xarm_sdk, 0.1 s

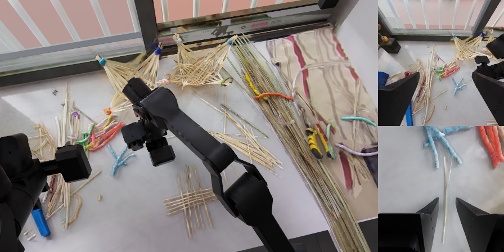R 432 50 27, 4 23 -97, 98 16 8, 28. L 356 237 274, 77 1 -64, 1 -100 0, 86. Camera 149 -4 753, 39 -8 -92, -21 -98 0
right.set_servo_cartesian([431.7, 50.2, 26.6, 175.4, -12.7, 100.5])
right.set_gripper_position(272)
left.set_servo_cartesian([356.1, 236.9, 273.5, 179.7, -50.1, 1.0])
left.set_gripper_position(850)

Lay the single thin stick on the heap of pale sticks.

right.set_servo_cartesian([432.7, 52.3, 12.4, 177.5, -12.0, 100.0])
right.set_gripper_position(276)
left.set_servo_cartesian([356.1, 237.1, 273.5, 179.7, -50.1, 1.1])
